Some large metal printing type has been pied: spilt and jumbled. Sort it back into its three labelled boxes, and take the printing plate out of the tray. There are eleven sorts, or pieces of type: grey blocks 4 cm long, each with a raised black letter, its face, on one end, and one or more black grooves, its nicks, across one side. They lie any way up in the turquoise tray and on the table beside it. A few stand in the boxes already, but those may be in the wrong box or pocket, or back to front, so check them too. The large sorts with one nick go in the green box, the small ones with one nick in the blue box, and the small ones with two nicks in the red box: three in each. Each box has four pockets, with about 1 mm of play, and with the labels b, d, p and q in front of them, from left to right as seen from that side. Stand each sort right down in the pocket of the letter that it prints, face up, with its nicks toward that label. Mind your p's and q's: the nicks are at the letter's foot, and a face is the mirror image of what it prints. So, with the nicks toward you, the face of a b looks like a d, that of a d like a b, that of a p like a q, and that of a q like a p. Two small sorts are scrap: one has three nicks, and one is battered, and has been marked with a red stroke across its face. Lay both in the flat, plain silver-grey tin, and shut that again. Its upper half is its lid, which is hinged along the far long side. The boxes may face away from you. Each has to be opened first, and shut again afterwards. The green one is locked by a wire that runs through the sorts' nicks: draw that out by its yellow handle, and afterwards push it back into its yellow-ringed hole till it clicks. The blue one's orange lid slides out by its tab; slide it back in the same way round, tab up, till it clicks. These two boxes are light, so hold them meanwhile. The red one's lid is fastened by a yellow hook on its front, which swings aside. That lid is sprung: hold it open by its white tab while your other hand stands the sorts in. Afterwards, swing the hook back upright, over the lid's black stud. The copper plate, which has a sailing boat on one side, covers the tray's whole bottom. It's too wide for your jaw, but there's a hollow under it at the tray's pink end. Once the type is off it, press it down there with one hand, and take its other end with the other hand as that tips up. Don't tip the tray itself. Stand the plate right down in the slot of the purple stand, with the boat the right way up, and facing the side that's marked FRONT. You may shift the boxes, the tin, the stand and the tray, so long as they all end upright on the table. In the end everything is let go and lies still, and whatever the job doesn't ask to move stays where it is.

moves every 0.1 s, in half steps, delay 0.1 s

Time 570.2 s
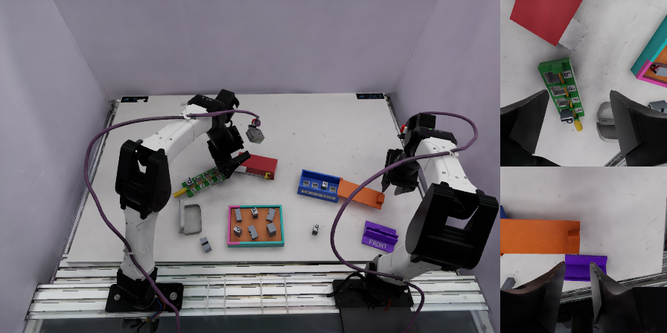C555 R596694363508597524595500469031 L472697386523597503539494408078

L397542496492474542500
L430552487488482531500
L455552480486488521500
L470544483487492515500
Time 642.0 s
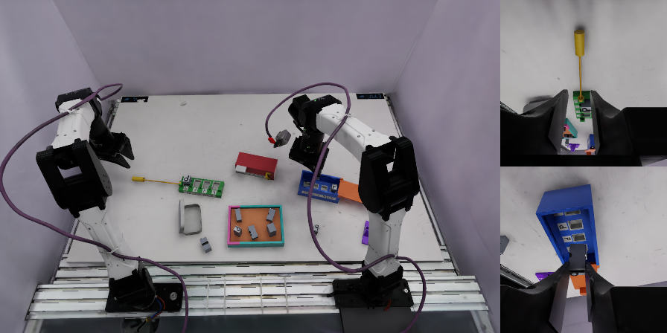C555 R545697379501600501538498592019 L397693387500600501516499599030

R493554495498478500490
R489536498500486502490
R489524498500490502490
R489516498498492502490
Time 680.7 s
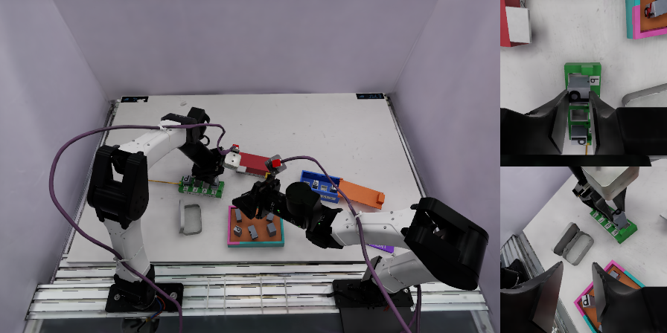C555 R486679349418516555555550567036 L467704378549587492485499401026

L503516504499498496490
L503512504
L503506506
L503502506
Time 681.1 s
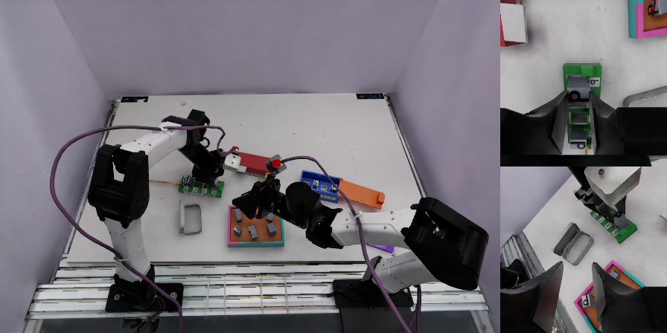C555 R486679349418516555555550567036 L466706378549587492485499401026

L505500503
L505500503
L505500503
L505500503
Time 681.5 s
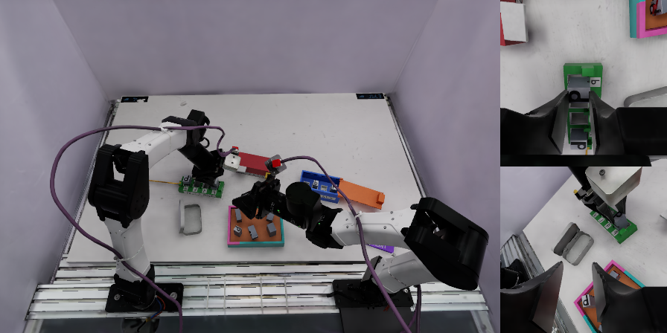C555 R486679349418516555555550567036 L466706378549587492485499401026

L504500501
hold
hold
hold
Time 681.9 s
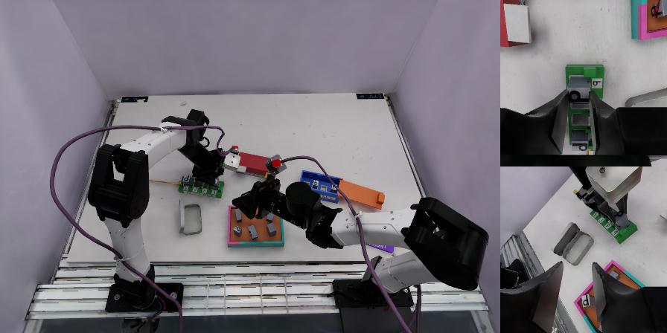C555 R486679349418516555555550567036 L467706378550586492485500401026

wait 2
L500502500
L498506498501500504490
L498508498
L495510497
L494510499
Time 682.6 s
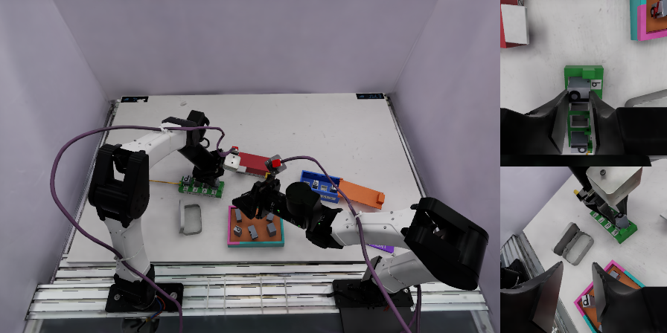C555 R486679349418516555555550567036 L467707378551586492485499401026

L493514497
L493516495
L493516493
L496512499
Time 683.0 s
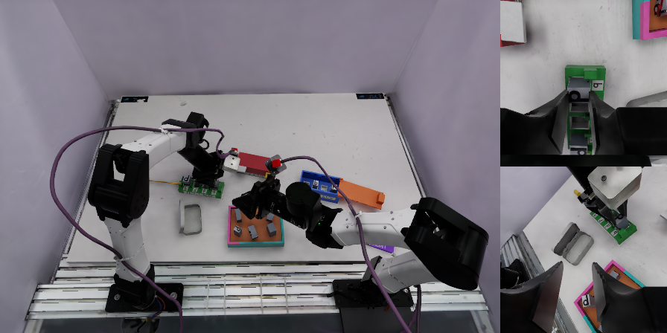C555 R486679349418516555555550567036 L466709378551586492486500401026

L496512501
L498512502
L503512504
L503512504
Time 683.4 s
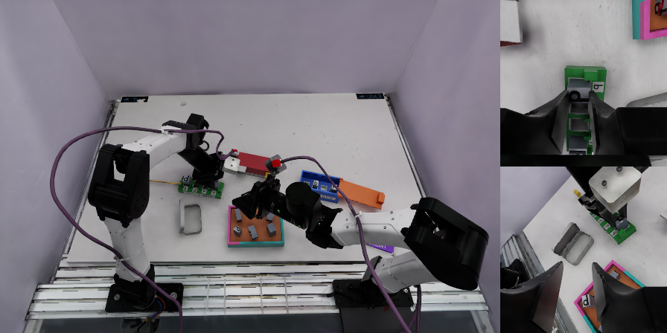C555 R486679349418516555555550567036 L466710378551586492486500401026

L505510505
L503506506
L501506506
L501506506
L501506506
L501506506
L501506506
L501504506
L501504506
R506496501497502494500 L501504506500500502515
R511492502495502487500 L501504506500500502515
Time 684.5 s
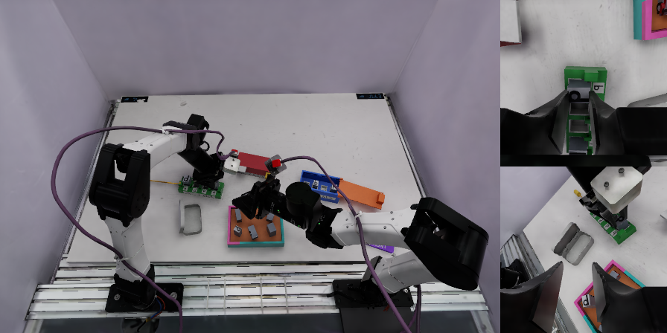C555 R486679349418516555555550567036 L466710378551586492486499401026

R545502514493510475500 L501504506500500502514
R579502527493518467500 L499496506
R621508548494530460500 L499486504
R652520566493538453500 L498486502502500502500
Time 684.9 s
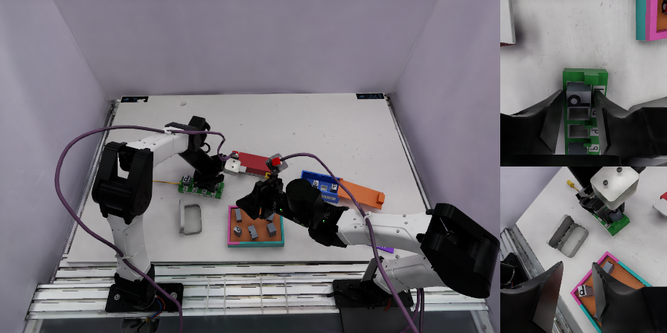C555 R490679349421525556561546564036 L467713378550586490486497401040

R668530575488542447500 L498476502
R671534574485542444500 L498466502504500501500
R671536573479542445500 L498462500
R670538569476540448500 L497462496
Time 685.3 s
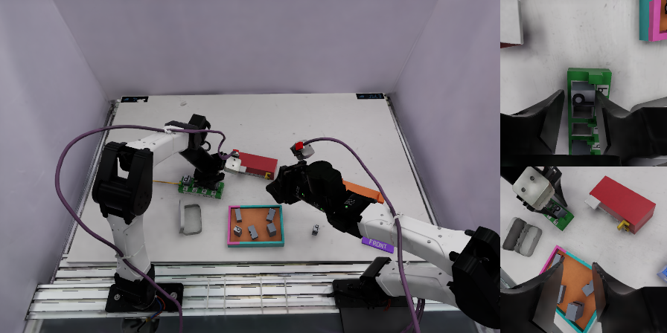C555 R512681362441541569580534548036 L467712379550586492486499401040

R659528565475536456500 L496460489498500502500
R648520561476534462500 L493456487498500502500
R610518542478524472500 L489442486493492505500
R578512525482516479500 L482432483490482510500
